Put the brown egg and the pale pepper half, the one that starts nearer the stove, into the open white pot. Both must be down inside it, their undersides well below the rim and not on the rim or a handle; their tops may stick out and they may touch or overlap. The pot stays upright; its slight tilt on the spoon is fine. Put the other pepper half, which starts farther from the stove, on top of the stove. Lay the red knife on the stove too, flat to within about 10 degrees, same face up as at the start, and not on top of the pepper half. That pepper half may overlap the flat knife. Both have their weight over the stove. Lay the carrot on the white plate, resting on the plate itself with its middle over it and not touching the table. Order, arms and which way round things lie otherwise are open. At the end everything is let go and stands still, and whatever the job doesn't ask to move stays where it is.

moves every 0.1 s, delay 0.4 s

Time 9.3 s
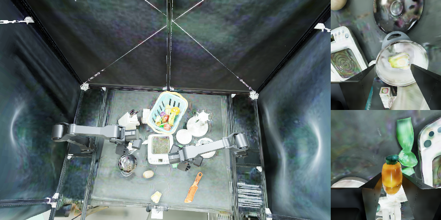C567 R525818310502598519404496529029 L447810319518598501409516538062

R497503528502472488490 L525506457506530502500
R497504528502472488490 L526506458506530501500
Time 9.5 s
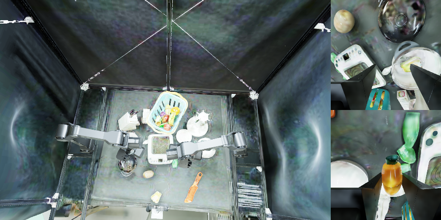C567 R524816313505598520401502515029 L451810312517599501416514552062

R497505528503472488490 L524506460506529501500
R497505529503472488490 L523506461506527501500
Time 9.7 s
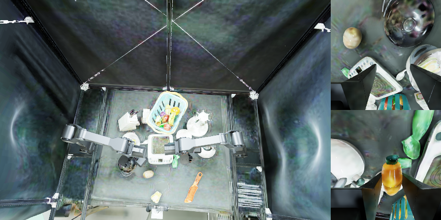C567 R524817321510597523401513491029 L458812301516599501432510573062

R497503523502479490490 L518504471504519501500
R498502517501486493490 L513503479503513500500
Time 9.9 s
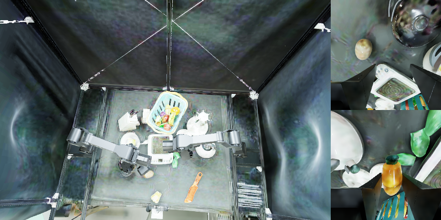C567 R523817325513596525405519477029 L461814295515599502444507583062

R499501509500494497490 L506501491501506500500
R500500503 L502501497
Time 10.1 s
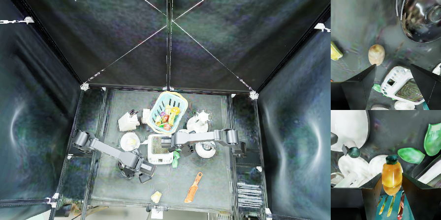C567 R523819330516594530413527459029 L466815287514599502462503592062

hold
hold
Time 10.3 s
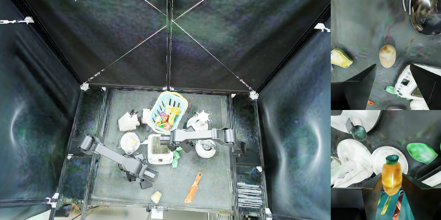C567 R523819335518593533422533447029 L469816281514599503474501597062

hold
hold
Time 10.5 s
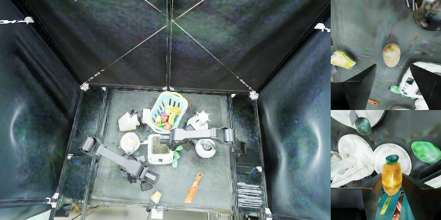C567 R523820336519592533425535444029 L470816280514599503477500597062

R500505500
R501509501
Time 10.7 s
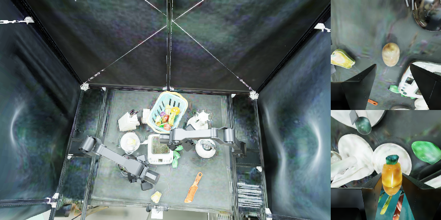C567 R523820336519592533425535444029 L471816280514599503477500597062

R502515501
R502518502
R501515502
R501511501
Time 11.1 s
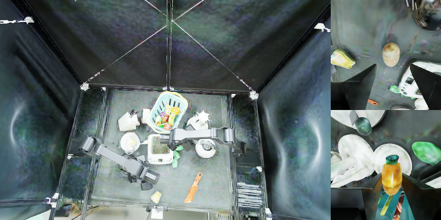C567 R523821336519592533425535444029 L470816280514599503477500597062

R500506501500500500517
R501504501500500499517
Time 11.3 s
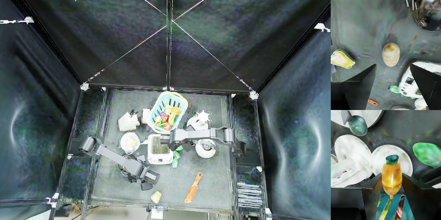C567 R523824336519592533424535445029 L470816280514599503477500597062

R500501500500500500513
hold
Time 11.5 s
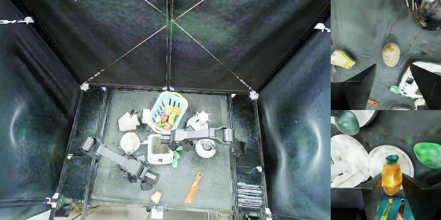C567 R523827337518593533424535445029 L470816280514599503477500597062

R499492499
R499483497
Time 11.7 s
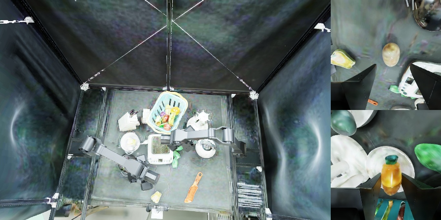C567 R524828337519593533424535445039 L470816280514599503477500597062

R501475484500505502500
R504471472499511503500
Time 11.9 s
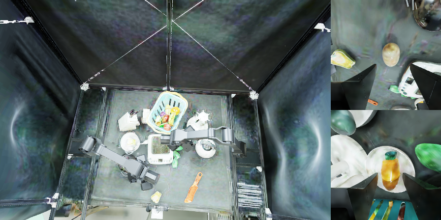C567 R524828337519592533424535445044 L470816280514599503477500597062

R509479455498520507500
R514490444498526509500
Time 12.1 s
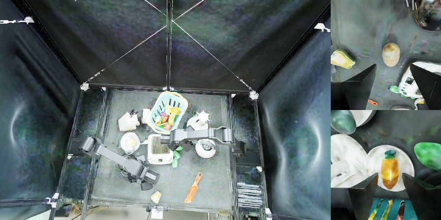C567 R523826337518593533424535445044 L470816280514599503477500597062

R517500438497529510500
R516502438497529510500
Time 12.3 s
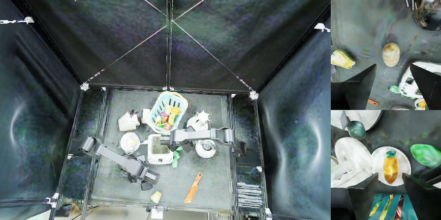C567 R524821333519593533422534448044 L470816280514599503477500597062

R516503438498529509500
R517504439498529509500
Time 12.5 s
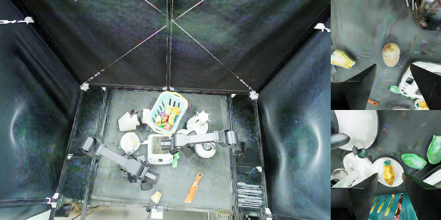C567 R526817321518594528411528465044 L470816280514599503477500597062

R517503439498529510500
R516503439497529510500
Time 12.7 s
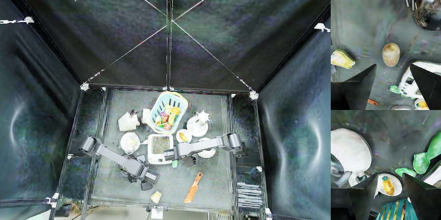C567 R530817308517596523404521483044 L470816280514599503477500597062

R514502446497526508500
R514502452498523507500
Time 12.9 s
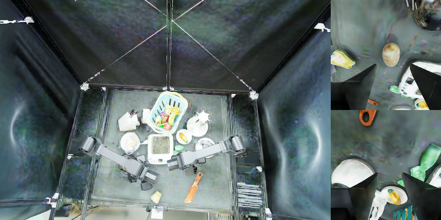C567 R532817299515597521401516498044 L470816280514599503477500597062

R509502466499515505500
R506502476499510503500
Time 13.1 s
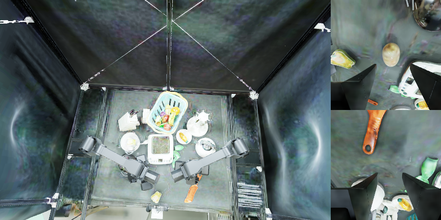C567 R535818287512598517402509517044 L470816280514599503477500597062

R502501489500504501500
R501500496
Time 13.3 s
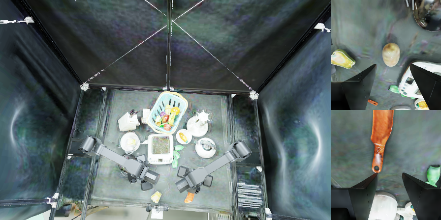C567 R538818274508599513408502538044 L470816280514599503477500597062

hold
hold
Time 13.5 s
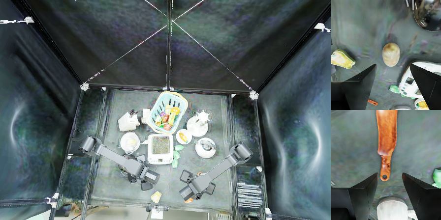C567 R540819270507599513410500544044 L470816280514599503477500597062

hold
R501505500 L500505500
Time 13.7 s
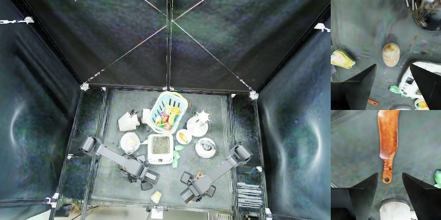C567 R540819268506599513411500546044 L470816280514599503477500597062

R501510501 L500510499
R501518501 L501517499
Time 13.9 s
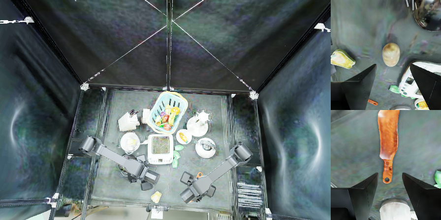C567 R540819268506599513411500546044 L470816280514599503477500597062

R501523501 L502521499500501500500
R501524502 L502522500
R500522501 L502522500
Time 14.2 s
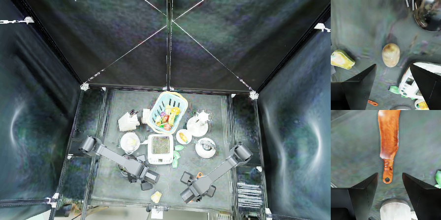C567 R540821268506599513411500546044 L470818280514599503477500597062

R501516500 L502516499
R500512500 L501511499
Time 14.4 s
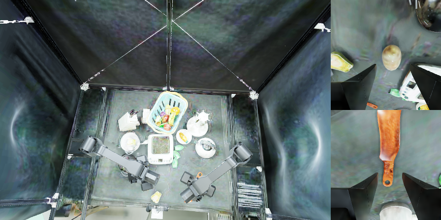C567 R540824268506599513411500546044 L470821280514599503477500597062

R500506500 L501506500
R500503500 L500503500
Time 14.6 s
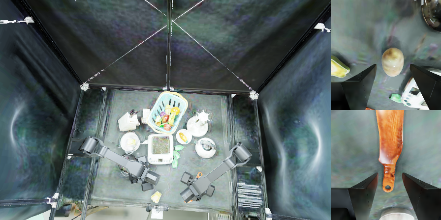C567 R541829269506599513411500546044 L471827280514599503478500598062

R500501500500499500464 L500501500501500500464
R500501500500499500464 L500500500500500500464
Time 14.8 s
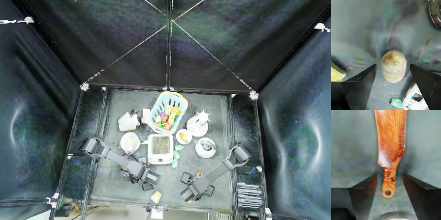C567 R541831269506599513411500546044 L471829280514599503478500598062

R500501501500500500478 L500501500500500500478
R500501501500500500489 L500501500500500500488
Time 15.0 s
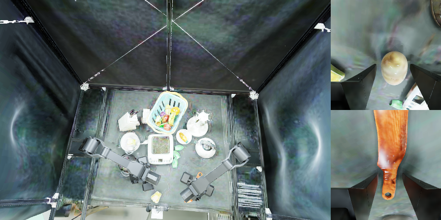C567 R541832269506599513411500546044 L471830280514599503478500598062

R500501500500500500490 L500500500500500500488
R501501500500500499490 L500500501500500500488
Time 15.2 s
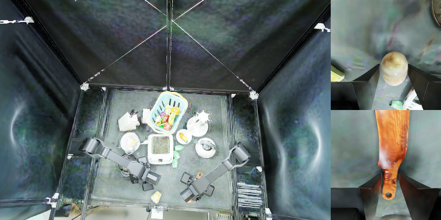C567 R541832269506599513411500545025 L471830280514599503478500598043

hold
R499493500 L499493501
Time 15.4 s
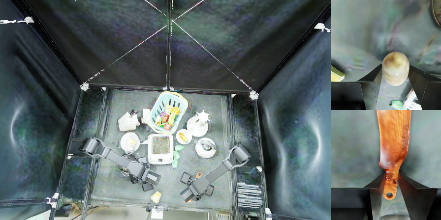C567 R541832269506599513411500545020 L471830280514599503478500598038

R498486501 L498486502
R488480511500499501490 L491477512500495499490
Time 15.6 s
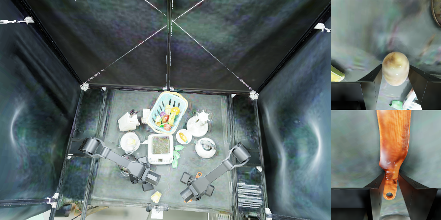C567 R541832269506599513411500545020 L471830280514599503478500598038

R480478522 L485472522499491498490
R469482534500497501490 L477473536498482497490
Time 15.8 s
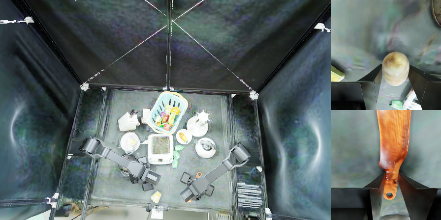C567 R541832269506599513411500545020 L471830280514599503478500598038

R464487541500495501490 L472474544497475496490
R462490545500495501490 L469477548497471496490
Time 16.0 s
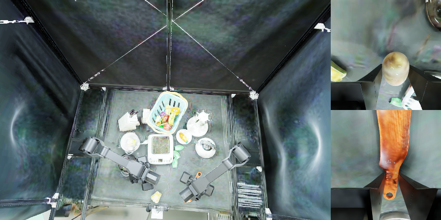C567 R540830269506599513411500545020 L470826281514599503477500597038

R461491545501495500490 L469477549497471496490
R461491545501495500490 L470478549497472495490
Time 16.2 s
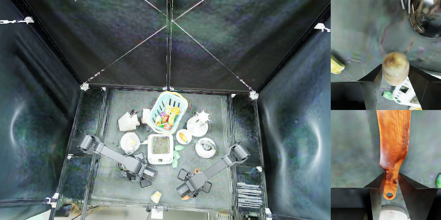C567 R534825276506599513410500544019 L465819288516599504467501594038

R461491546500495501490 L470477549497472495490
R462491545500495501490 L469480550498472495490
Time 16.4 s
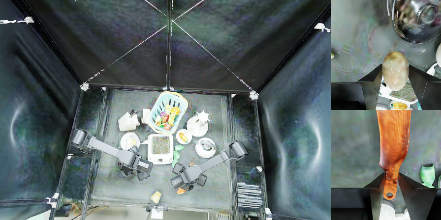C567 R526823286505599513408500540019 L460814297518598506448505585038

R462491544501495500490 L469483550498472496490
R466492539501495500490 L477501541498475496490
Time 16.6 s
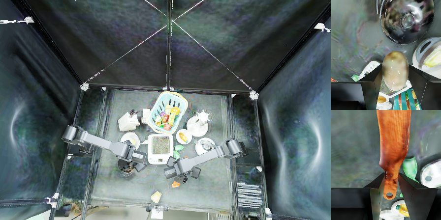C567 R520822292505599513408500538019 L455811305519598507436507577038

R472493534500496500490 L486516532498478496490
R481495523 L495522517498486497490
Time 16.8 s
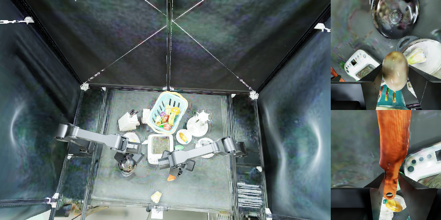C567 R510820304504599513406499535019 L448805317521597510420511559038

R486496516500498501490 L501519507499491498490
R493498508 L501510500500496499490
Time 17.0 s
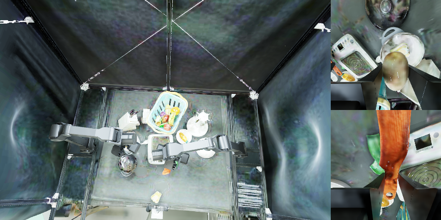C567 R505819310504599514405500532019 L444803325522597513412513547038

R498499503 L500503500
hold
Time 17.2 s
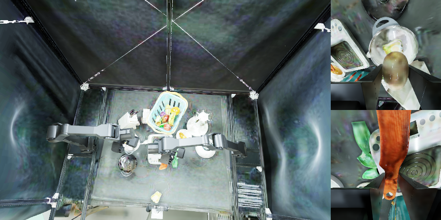C567 R500818317504599514405500530019 L441807330522596515407516534038

hold
hold
